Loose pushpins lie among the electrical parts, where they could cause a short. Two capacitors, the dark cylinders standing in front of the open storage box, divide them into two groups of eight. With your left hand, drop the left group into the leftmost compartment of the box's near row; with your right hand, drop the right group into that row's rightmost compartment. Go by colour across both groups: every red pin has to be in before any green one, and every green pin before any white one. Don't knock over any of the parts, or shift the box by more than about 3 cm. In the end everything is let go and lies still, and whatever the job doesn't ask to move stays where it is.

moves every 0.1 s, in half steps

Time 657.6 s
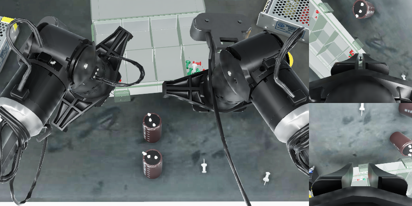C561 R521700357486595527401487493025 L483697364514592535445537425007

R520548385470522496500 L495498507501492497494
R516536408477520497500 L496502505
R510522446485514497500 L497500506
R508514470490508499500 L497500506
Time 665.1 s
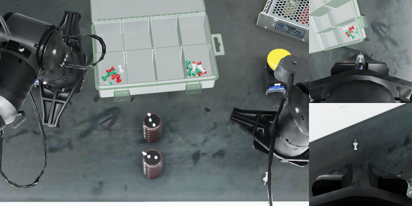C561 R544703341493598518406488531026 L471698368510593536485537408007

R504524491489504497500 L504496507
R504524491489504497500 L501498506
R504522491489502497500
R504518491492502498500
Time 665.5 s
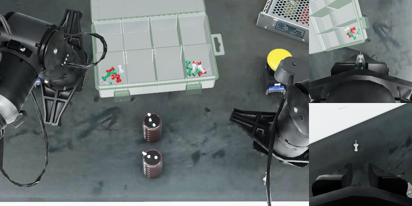C561 R545704341494599516406489532026 L471697368510593536485538409007

R503512494495500499500
R501506495
R501504497
hold
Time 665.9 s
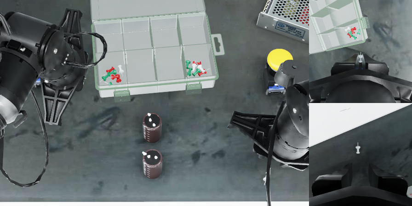C561 R545706340495599514406490533026 L472697369510592537485538409007

hold
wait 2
R493508483495496499500 L512494509503500498495
R488518467491492496500 L527488519507502496495
R488532467488492495500 L554492538511500491495
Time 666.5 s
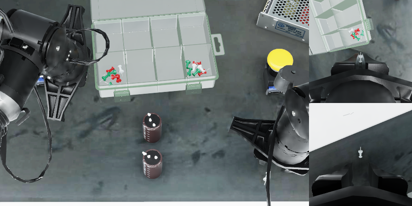C561 R545708338496599511406492532026 L474696371512591539485541410007

R488540475485494495500 L577498550512498489495
R490538487488496495500 L566522539505494488495
R492534491489498497500 L541542520495490491495
R494526494492498498500 L517530506495492496514
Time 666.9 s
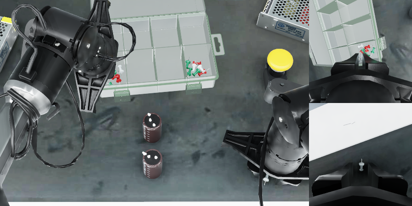C561 R544713336498600505405497531026 L483702377514590541490542410008

R495520496494498497500 L508506502498494497513
R495514496496498498474 L501464497507496496508
R495512496496498498474 L496436493510498494500
R487490510505496501488 L464420461507496496500
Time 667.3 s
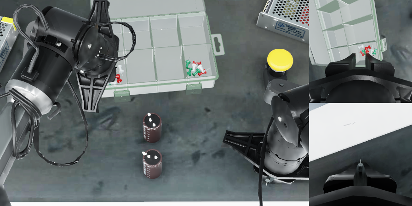C561 R544713336498600504405497531007 L482700377515590541492543410018

R479466524513496506494 L434412432502492499500
R458438563526486508494 L406446408490488503540
R437414600537478513494 L390482399482484505540
R421414623541470511494 L402514409478484506527
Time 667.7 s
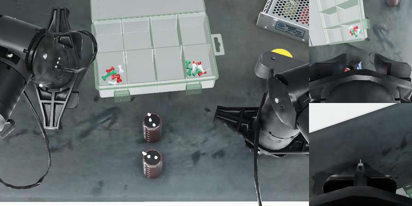C561 R538705347493598517404489524007 L469691363511592538498539408056

R416426631540468509494 L421528423480486505507
R425448614533470506494 L455522454486492503500
R435462597530474504494 L479514475492496502500
R459470558520482502494 L493508488
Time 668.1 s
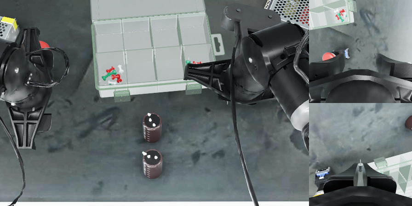C561 R528701365487595529401484507007 L461693356508594533501533406060

R475470528514490504494 L497508490
R485468511511494503494 L496508493
R488464507512498505494 L496508493
R488464507512498505494 L497506495
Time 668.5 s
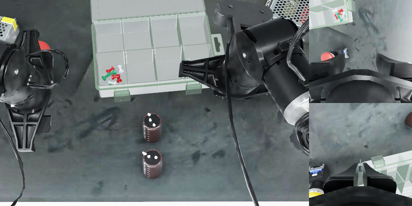C561 R527702367487595529401485504007 L461693356507594533501533406060

R488466507512498505494 L497506495
R488468507510498506494 L498502497
R492472507509500504494
R494480506506500503494
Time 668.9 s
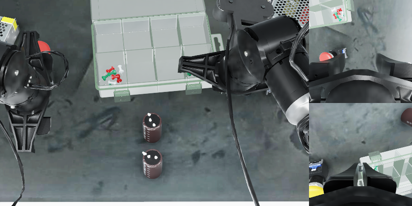C561 R526698367485593532401483503007 L461694355507594532501532405060

R497490502
hold
hold
hold
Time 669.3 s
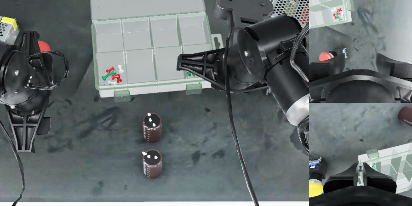C561 R525697368484593534402482503007 L461694355507594532501532405060

hold
R492500514503500501494
R484498528505498501494
R468500557513494502494
R457506578517488502494
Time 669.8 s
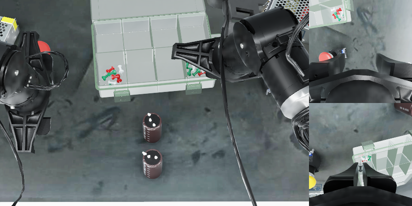C561 R522696374482591538402480501007 L461694355507595532501532405060

R464530562510486497494
R477546541502484492494
R490534519499490494514
R497514506500494496512
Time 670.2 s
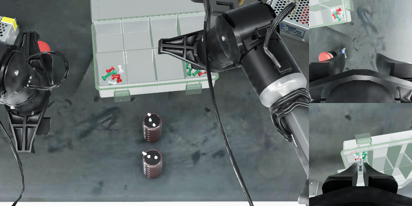C561 R518702380481590539402482494013 L461694355507595532501532405060

R506472494504498500509
R513442490509498504500
R550428458505504501500
R582424430499508498500
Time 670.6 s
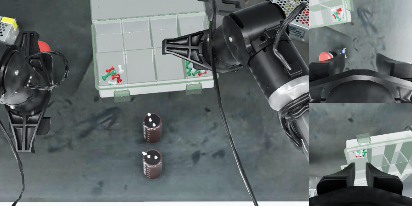C561 R521696376481590540402482494018 L461694355507595532501532405060

R613460412488514495540
R628496406482518492540
R614524417478516490527
R592536431479514491508
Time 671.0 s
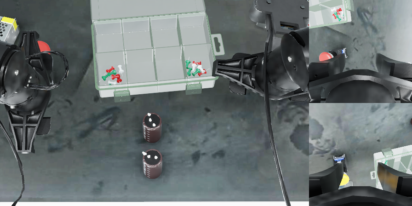C561 R539691361487593534401485504059 L461694355507594532501532405060

R556528461485508495500
R530522480491504496500
R513516495494502497500
R510516497
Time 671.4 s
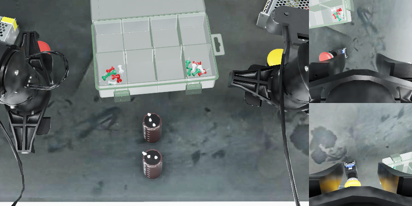C561 R543692358489594532401486507059 L461694355507594532501532405060

R508516498
R508516498
R508514498
R508514498
R505512497
R502510499
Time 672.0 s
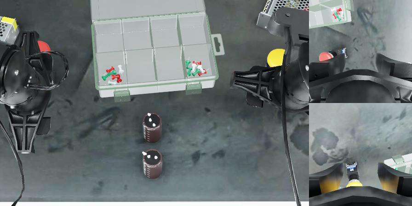C561 R544694357489595530401487508059 L461694355507594532501532405060

R502506499
hold
hold
hold
